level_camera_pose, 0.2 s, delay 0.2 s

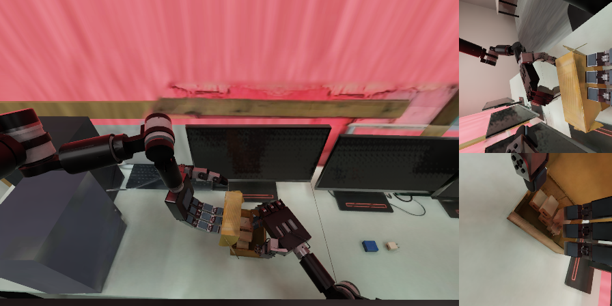R 101 783 316, -21 98 -5, -15 -8 -98, 61, tips -111 -60 135, -122 -128 136, -96 -146 134, -73 -166 129. L -28 620 389, 100 0 -10, -5 84 -54, 114, tips -111 42 144, -162 175 129, -136 197 129, -108 215 122. Base. Camera 882, 0 73 69, 100 0 0
R525696329479598495485492402061t500500500i500500500m500500500r500500500 L493655347600500490495584446114t500500500i500500500m500500500r500500500 B500500500

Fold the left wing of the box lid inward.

R517691318440580494479477405065t500502501i496496500m496495501r497495501 L493655347600500490495584447114t499500500i501499501
